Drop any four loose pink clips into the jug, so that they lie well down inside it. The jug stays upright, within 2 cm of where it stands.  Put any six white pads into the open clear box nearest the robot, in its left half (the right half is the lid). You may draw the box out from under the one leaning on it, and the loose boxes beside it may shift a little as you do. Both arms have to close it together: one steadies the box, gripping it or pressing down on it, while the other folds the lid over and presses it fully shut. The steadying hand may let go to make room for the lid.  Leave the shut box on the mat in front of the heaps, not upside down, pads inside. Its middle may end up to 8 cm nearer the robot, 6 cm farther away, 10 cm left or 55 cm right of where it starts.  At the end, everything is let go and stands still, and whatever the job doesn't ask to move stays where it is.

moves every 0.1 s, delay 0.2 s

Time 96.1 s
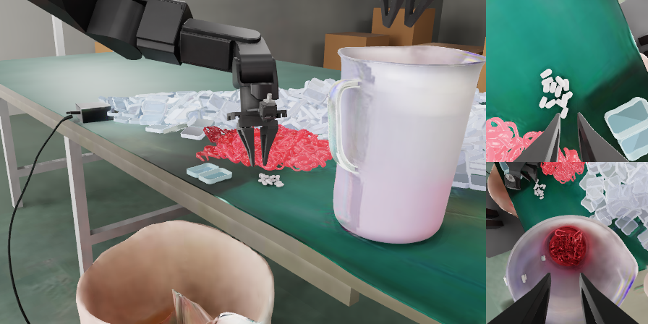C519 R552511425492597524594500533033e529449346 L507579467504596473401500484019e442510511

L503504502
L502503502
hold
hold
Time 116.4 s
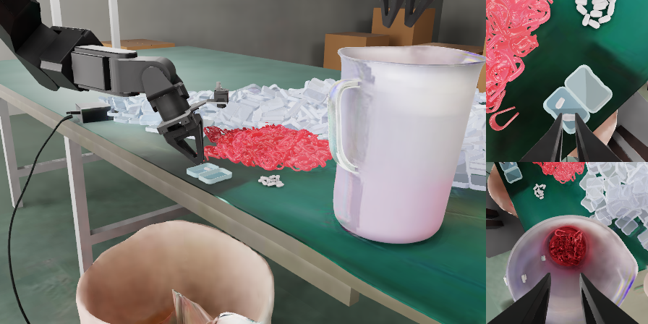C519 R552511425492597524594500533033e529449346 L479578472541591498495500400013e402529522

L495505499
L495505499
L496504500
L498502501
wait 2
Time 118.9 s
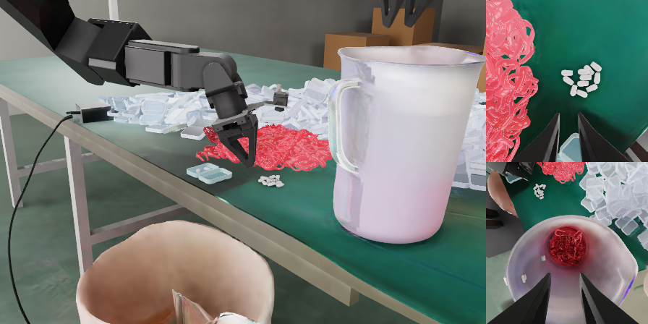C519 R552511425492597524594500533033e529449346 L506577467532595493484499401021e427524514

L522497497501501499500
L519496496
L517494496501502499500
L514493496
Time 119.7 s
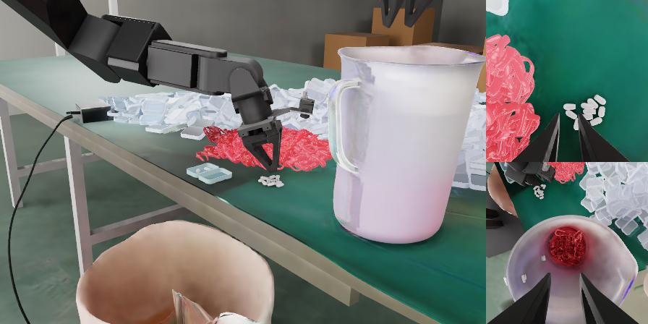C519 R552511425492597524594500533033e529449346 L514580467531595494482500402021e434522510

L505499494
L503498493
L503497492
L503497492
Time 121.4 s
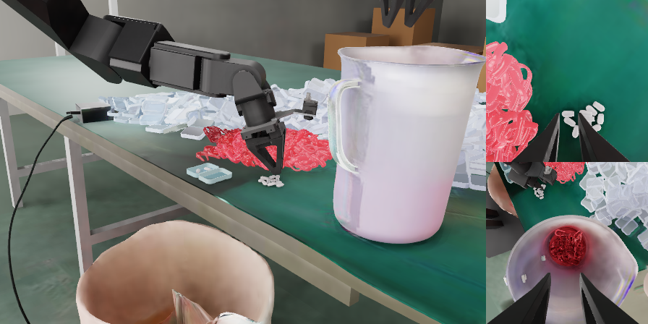C519 R552511425492597524594500533033e529449346 L516580465532595494481500402021e435522509

L501502500
L501504499
L501507500
L500509500
L499508501
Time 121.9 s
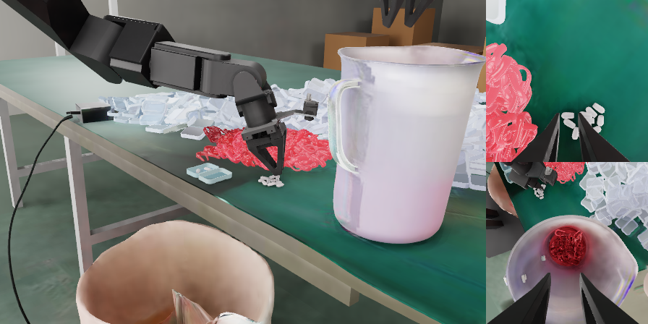C519 R552511425492597524594500533033e529449346 L517581465533594493481500402021e435522508

L499505501
L500502501
hold
hold
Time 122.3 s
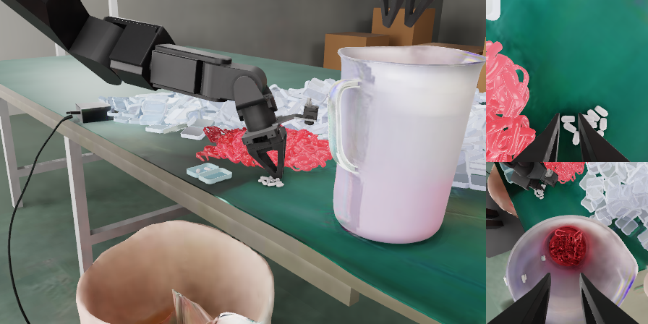C519 R552511425492597524594500533033e529449346 L517583465532595494481500402021e435523508

hold
hold
hold
L500501499500500500489
L499501499500500500489
L499501500500500500495
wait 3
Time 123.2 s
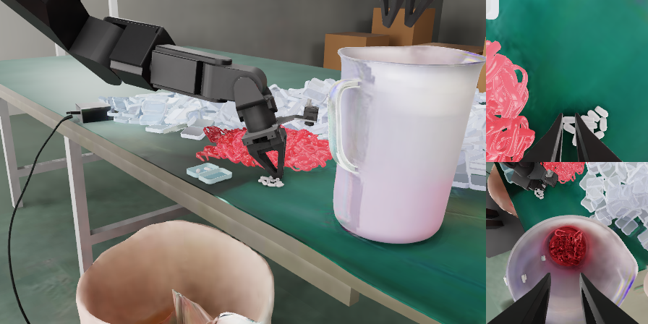C519 R552511425492597524594500533033e529449346 L516583465532594493481500402013e435523508

L502498502500500500505
L505496504
L505492504
L504488504
L505481504
L505476502
L491477503499498497500
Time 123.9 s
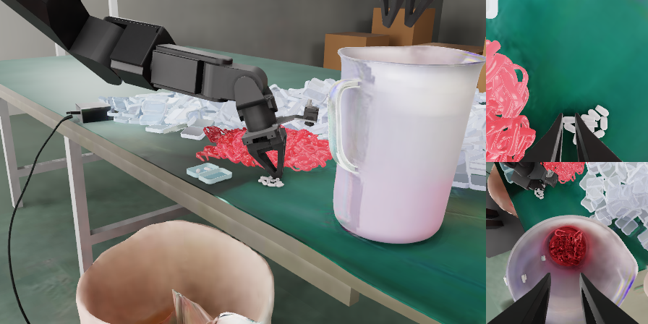C519 R552511425492597524594500533033e529449346 L516582466530595494481500402013e435522508

L476481505499497496500
L470488508499498497500
L465496507499498498500
L465495504500497497500
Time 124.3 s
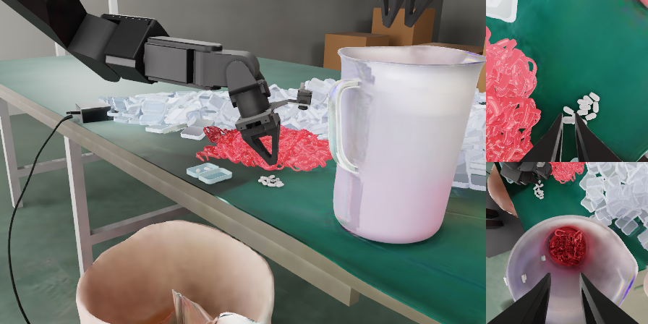C519 R552511425492597524594500533033e529449346 L509576467534594495485500401013e429523513

L467495501
L466497503499499498500
L466497505499497497500
L465500504
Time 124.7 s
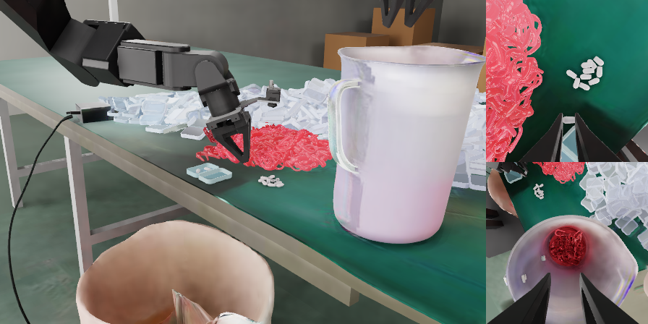C519 R552511425492597524594500533033e529449346 L499576469537593497489501401013e420526517

L471501503500499499500
L478500503500498498500
L481501501
L483502502
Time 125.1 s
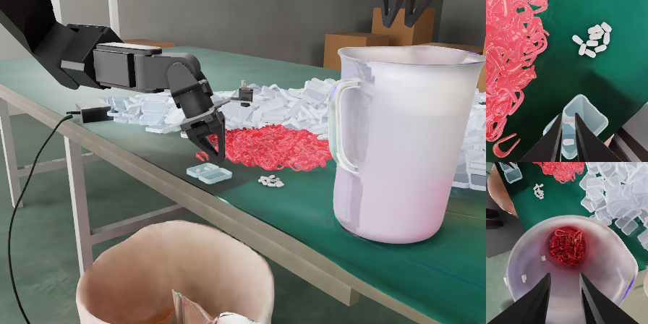C519 R552511425492597524594500533033e529449346 L488577470538592497493500400013e410528520

L487500504500499499500
L489499503
L489500503500499499500
L492499503
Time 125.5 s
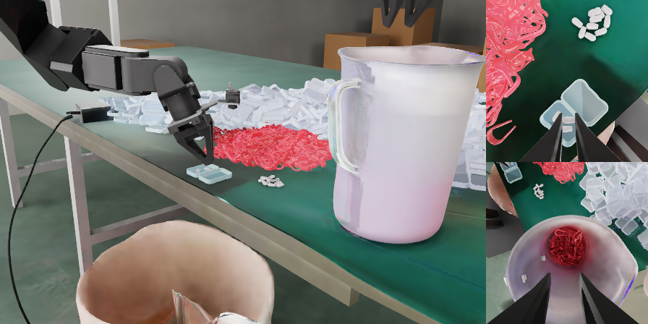C519 R552511425492597524594500533033e529449346 L483578471539592497494499400013e406529520

L494502502
L497504502
L497505503
L497504504
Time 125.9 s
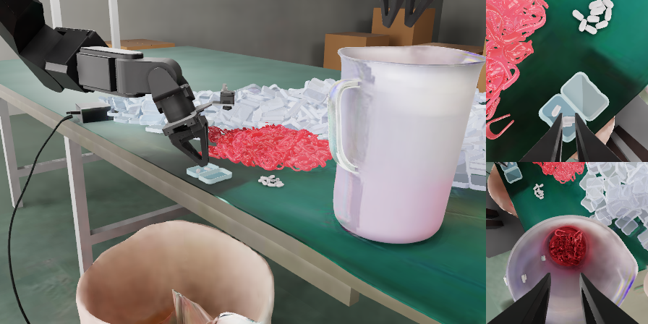C519 R552511425492597524594500533033e529449346 L481579470540592497495499400013e404530520

L498502505
L498502505
L498502505
L498502505
L498502505
L498501505
L498501505
L498501504
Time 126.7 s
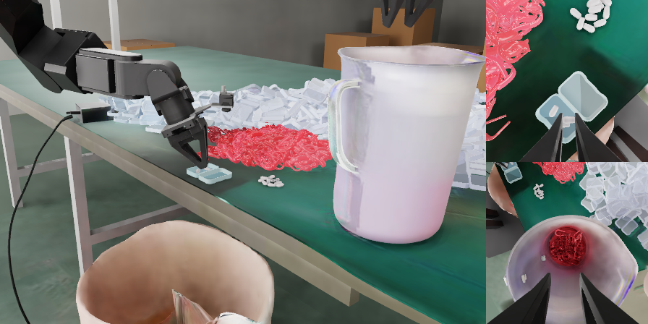C519 R552511425492597524594500533033e529449346 L481580470540592497494499400013e404530520

L499501503
L499501503
L499500502
hold
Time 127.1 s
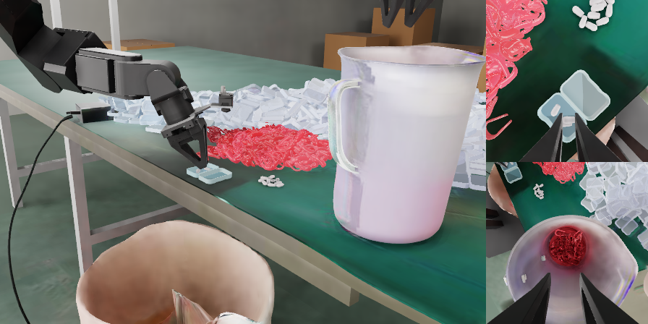C519 R552511425492597524594500533033e529449346 L481580471540592497495499400013e403530520

hold
L499500502
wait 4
L500499501500500500514
L500499500500500500507
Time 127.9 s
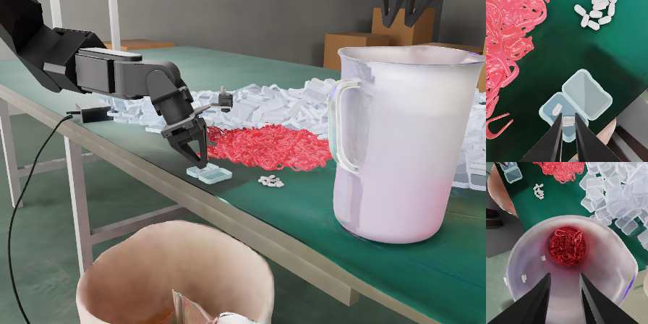C519 R552511425492597524594500533033e529449346 L481580471540592497495499400013e403530521

L502495502
L504491503
L518487500500494500500
L533483497500488500500
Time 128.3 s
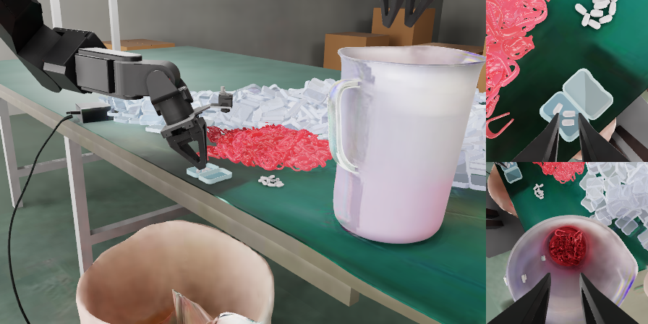C519 R552511425492597524594500533033e529449346 L480580471539592497495499400020e405530520

L536482490500492497500
L538485488499492497500
L536493495500487500500
L534494499501490499500
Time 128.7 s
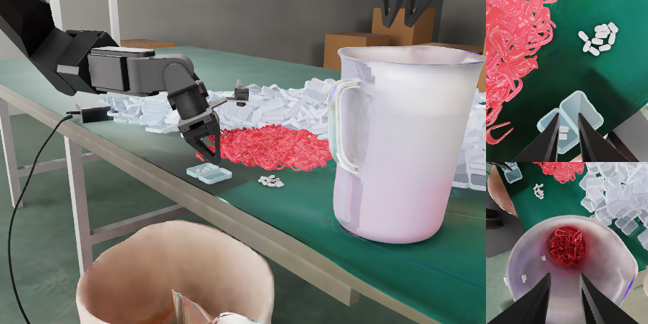C519 R552511425492597524594500533033e529449346 L490577470536593504512499401020e415531514

L537492490500492498500
L536495494500488500500e538492481
L534496496500489500500e536489484
L531494494501493499500
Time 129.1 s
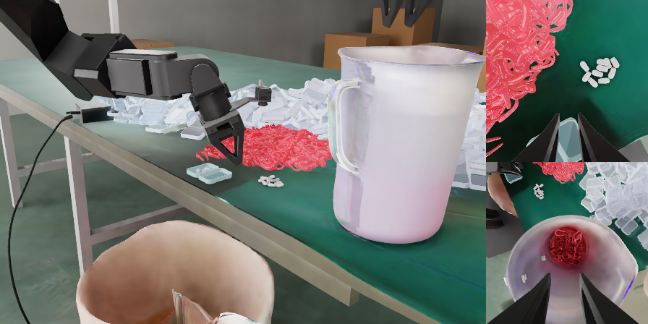C519 R552511425492597524594500533033e529449346 L502577468535593510528499404020e426531508

L522501495500493500500
L520503494500494501500
L518501493499495500500
L516499494499496500500
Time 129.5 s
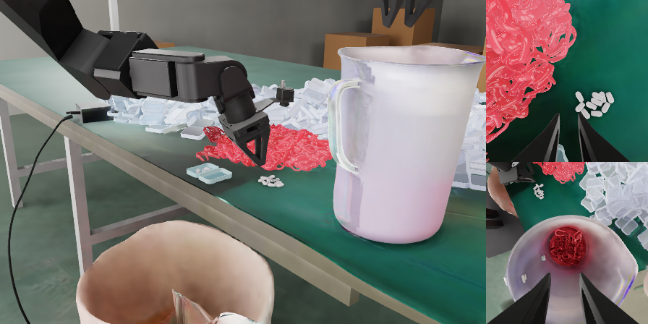C519 R552511425492597524594500533033e529449346 L509578467533593514536501407020e433530502

L513498496498496500500e514493493
L509500497
L509498500
L506501497
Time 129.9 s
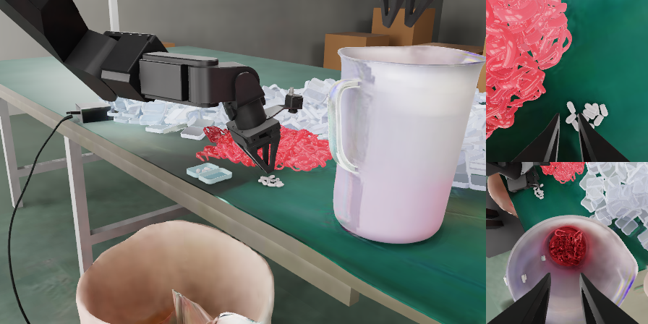C519 R552511425492597524594500533033e529449346 L512579467532594514541500409020e436529499

L505503495
L504501494
L502501492
L502499492
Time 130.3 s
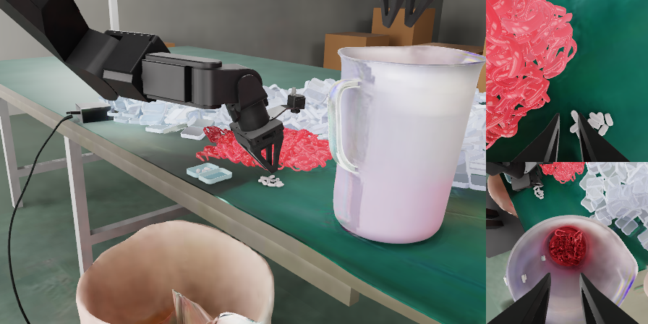C519 R552511425492597524594500533033e529449346 L513581468533593516541501409020e437529499

L503498493
L503498493
L503498493
L503498493
L503498493
L502499494
L501499497
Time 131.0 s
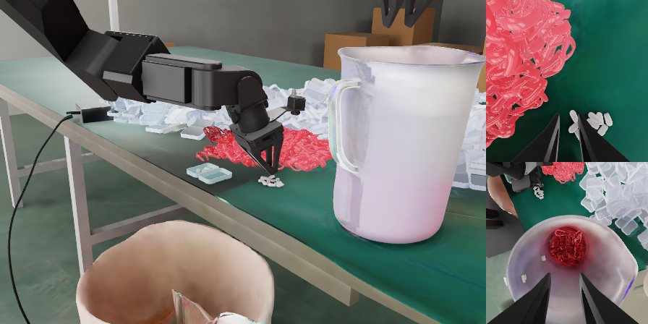C519 R552511425492597524594500533033e529449346 L513581467533593515541500409020e437529499

hold
hold
L500502499
L500504500
L500507500
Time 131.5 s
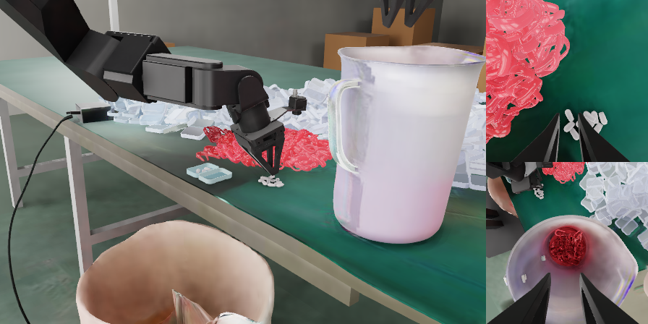C519 R552511425492597524594500533033e529449346 L513581466533593515540500409020e437530498

L501507500
L501506500
L500503500
L500501499
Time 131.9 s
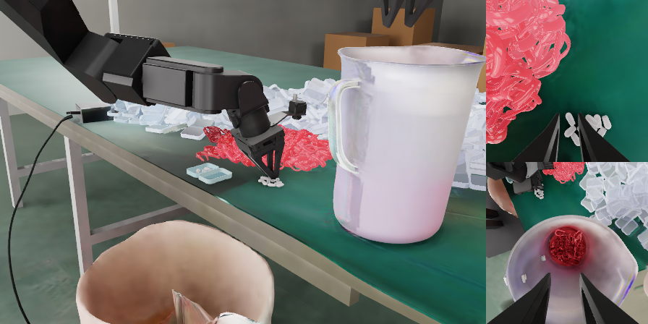C519 R552511425492597524594500533033e529449346 L514583466533593515540500408020e437530498

hold
hold
L500501500500499500485
L500501500500499500485
L499502500500500500495
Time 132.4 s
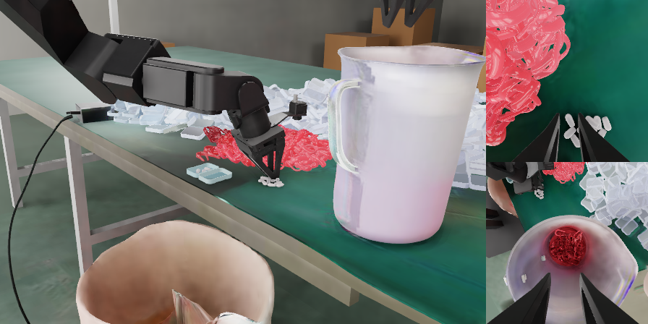C519 R552511425492597524594500533033e529449346 L514583466533593514540500409010e437531497

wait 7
L501499503
L503497505
L503493505
L503489506
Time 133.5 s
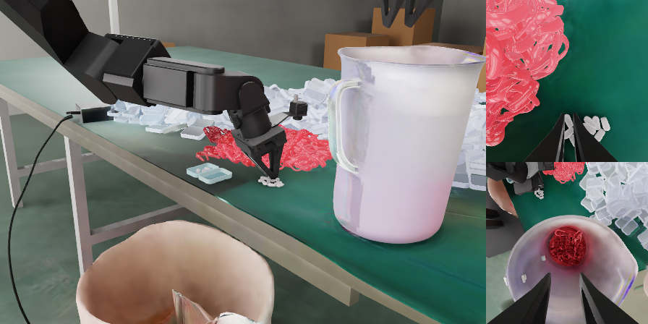C519 R552511425492597524594500533033e529449346 L514583466533593514540499408009e437530497

L504482505
L505477505
L492478506501509497492
L478483508501516497492
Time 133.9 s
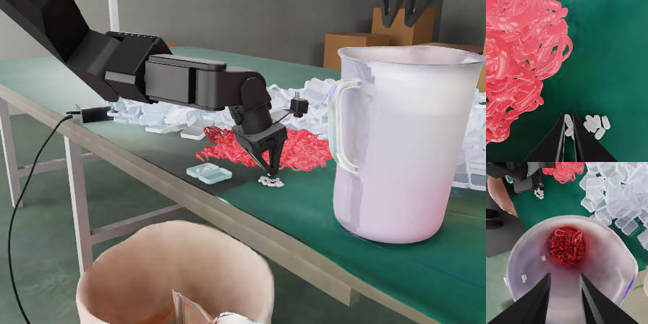C519 R552511425492597524594500533033e529449346 L514580467531594514542499409009e436529500

L466491517502517498492
L465494517502517498492
L466494509500519498492
L465495506500519498492
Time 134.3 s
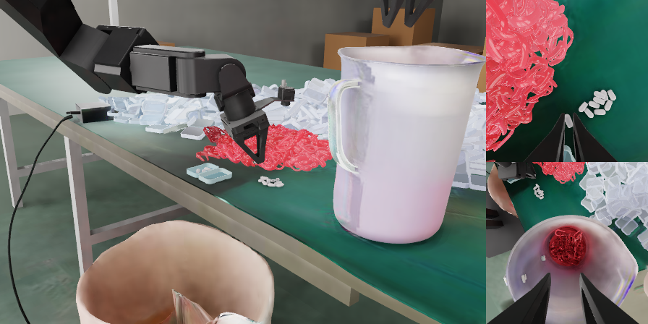C519 R552511425492597524594500533033e529449346 L504576471536593507520500402009e428527510

L465498510501517498492
L467501508500515499492
L475500506500511499492
L480501503500509500492
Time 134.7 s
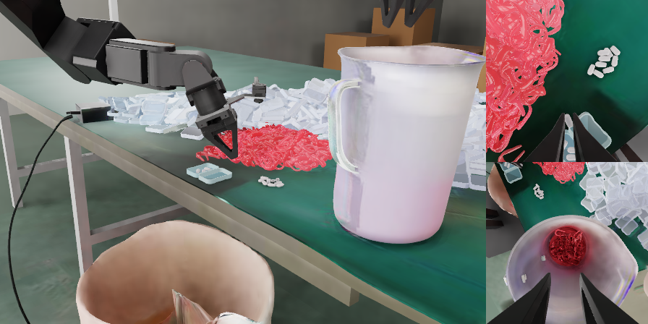C519 R552511425492597524594500533033e529449346 L493576474539592498495500400009e416524520

L482503501500509500492
L484503503500508500492
L485503505500505500492
L488502505500504499492
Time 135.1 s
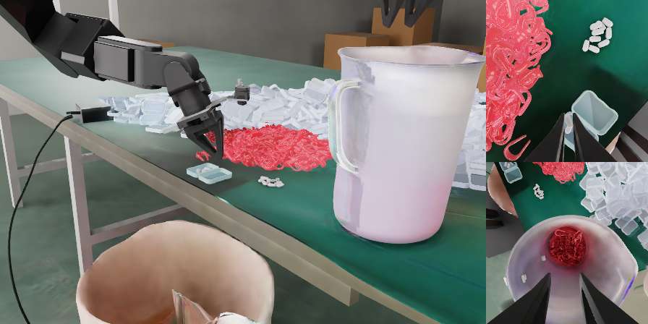C519 R552511425492597524594500533033e529449346 L487577474539592493482500402009e409522525

L488502502500505500492
L490501502500503501492
L494503501
L496504500
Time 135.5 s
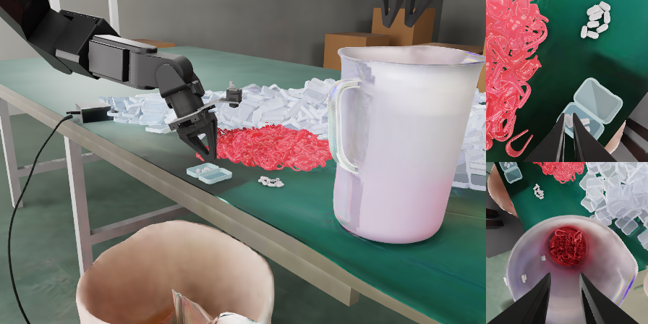C519 R552511425492597524594500533033e529449346 L484579475539592491478500403009e406521527

L495506500
L495505500
L496503502
L497502503
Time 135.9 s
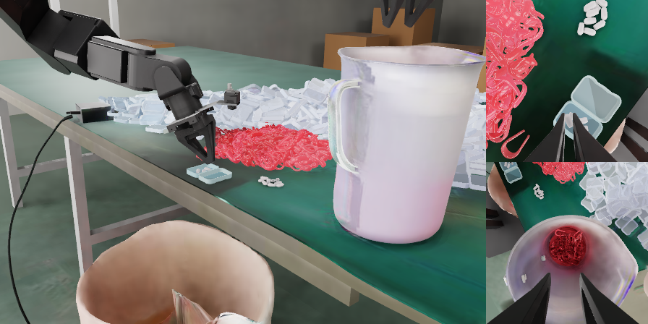C519 R552511425492597524594500533033e529449346 L484579474539592490477499403009e406521527

L497502503
L497502503
L497502503
L498502503
L498501503
L499501502
L499501502
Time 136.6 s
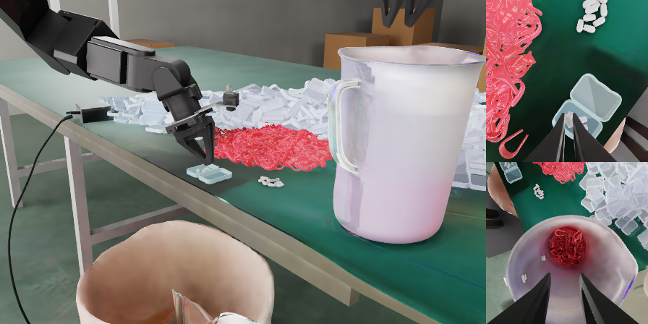C519 R552511425492597524594500533033e529449346 L484580475539592490477499403009e406521527

L499501502
L499501502
L499501502
L499500502
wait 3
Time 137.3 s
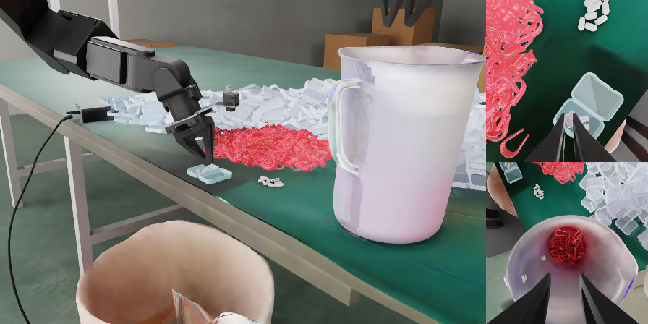C519 R552511425492597524594500533033e529449346 L483580475539592490477499403008e405521527

hold
L500500500500500500514
L500499500500500500515
L502496502500500500512
L504492503
L513487499501507501500
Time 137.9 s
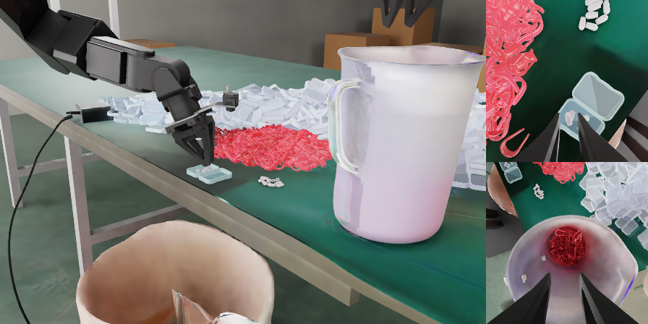C519 R552511425492597524594500533033e529449346 L483580475538592490477499403021e406520527

L523482495502515501500
L534483496504516500500
L536489488503517501500
L533496486502518503500
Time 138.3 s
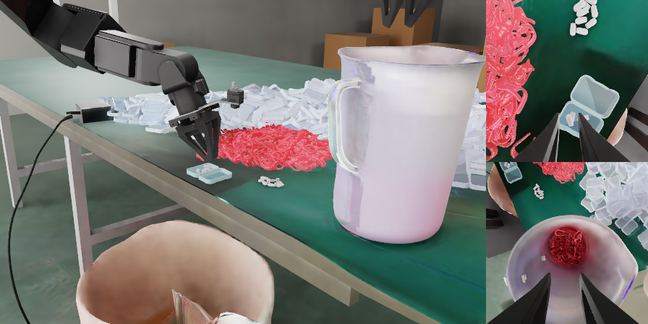C519 R552511425492597524594500533033e529449346 L488576474534593486461501408021e412516528

L533497490503517503500
L535497494504515502500
L533497493503514502500e535489484
L524498495502509501500e524494487
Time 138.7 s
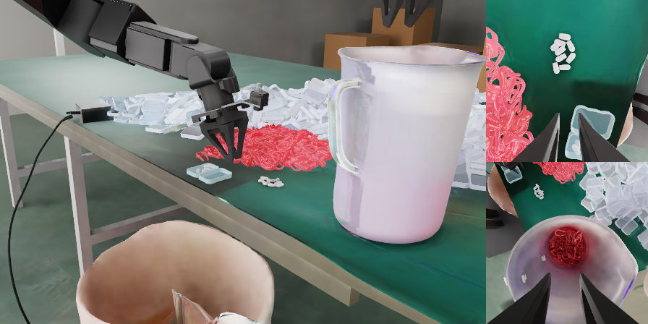C519 R552511425492597524594500533033e529449346 L498576468524595481437500422021e425510524

L521500497501506500500
L519499497502508500500
L521498497502507500500
L517498492501507500500
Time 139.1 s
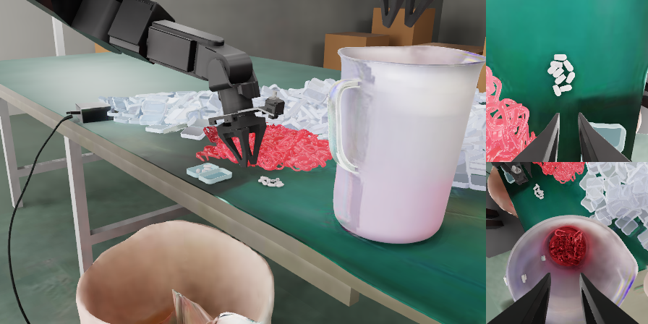C519 R552511425492597524594500533033e529449346 L504578467518596480427499432021e434508520

L513499495501504500500
L510500498
L507501498
L505502498
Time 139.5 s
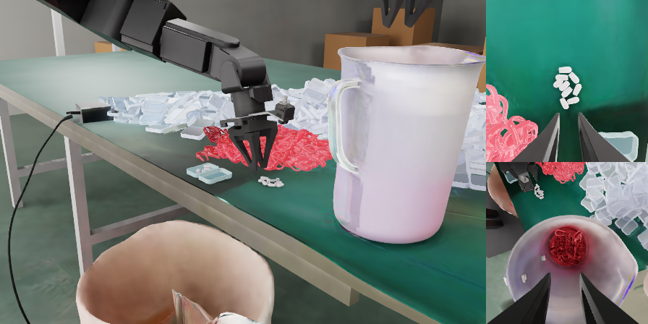C519 R552511425492597524594500533033e529449346 L507579465516596479423499436021e439507517

L505503496
L505501495
L504499494
L503498494
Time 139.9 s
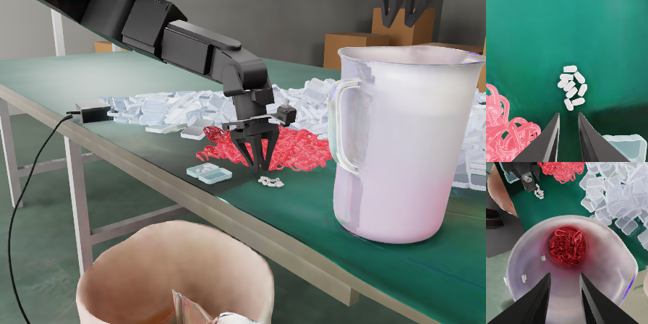C519 R552511425492597524594500533033e529449346 L508581466516596480423499436021e439507516

L503498494
L503498494
L503499495
L502499497
hold
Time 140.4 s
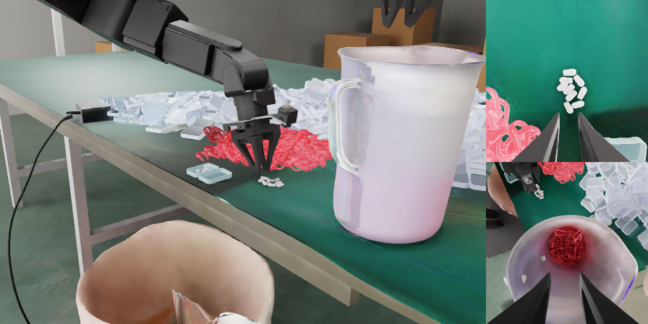C519 R552511425492597524594500533033e529449346 L509580465517596479423500437021e440507516

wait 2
L500502500
L499504501
L499507500
L499509500
